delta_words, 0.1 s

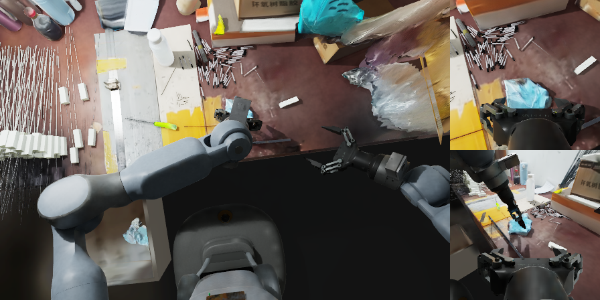R 262 793 101, -72 56 42, 50 0 86, 103. L 55 887 203, 12 90 41, 96 -1 -27, 103. Camera 1646, 1 100 10, 100 -1 0

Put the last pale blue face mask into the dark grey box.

R right 0 tipaway 0 open 1 L right 2 down 30 away 4 tipaway 0 close 2
